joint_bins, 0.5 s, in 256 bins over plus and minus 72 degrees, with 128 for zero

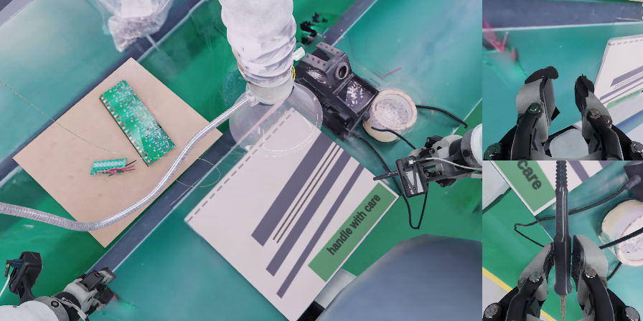R joints -113 44 27 -132 -36 20 -21, 118 -433 113, 29 16 -94, 83 -53 17, 19. L joints 32 -44 -20 -93 -20 34 -50, 414 131 113, 8 -47 -88, 11 -87 48, 18. Camera 212 -17 945, 20 -22 -95, -74 -67 0

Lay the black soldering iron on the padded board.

106 109 193 123 126 123 180 10 128 128 128 128 128 128 128 37
